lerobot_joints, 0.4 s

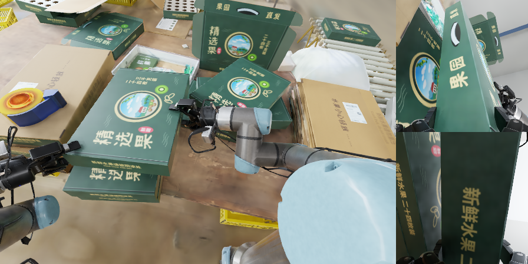R joints 80 -83 135 -183 -29 40, 512 -25 261, 47 81 -36, 11 35 93, 75. L joints 101 -84 145 -201 -154 -217, 398 272 261, 50 -82 -27, -11 -37 92, 80. Camera 77 3 767, 56 -16 -81, -16 -98 8
{"right_j1.pos": 79.7, "right_j2.pos": -83.4, "right_j3.pos": 134.9, "right_j4.pos": -182.5, "right_j5.pos": -28.9, "right_j6.pos": 40.3, "right_grip.pos": 86, "left_j1.pos": 100.8, "left_j2.pos": -84.4, "left_j3.pos": 145.4, "left_j4.pos": -201.2, "left_j5.pos": -154.3, "left_j6.pos": -216.6, "left_grip.pos": 91}

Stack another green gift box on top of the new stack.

{"right_j1.pos": 83.7, "right_j2.pos": -79.3, "right_j3.pos": 135.0, "right_j4.pos": -189.6, "right_j5.pos": -30.0, "right_j6.pos": 43.7, "right_grip.pos": 44, "left_j1.pos": 105.8, "left_j2.pos": -83.8, "left_j3.pos": 147.6, "left_j4.pos": -198.4, "left_j5.pos": -157.0, "left_j6.pos": -210.5, "left_grip.pos": 43}
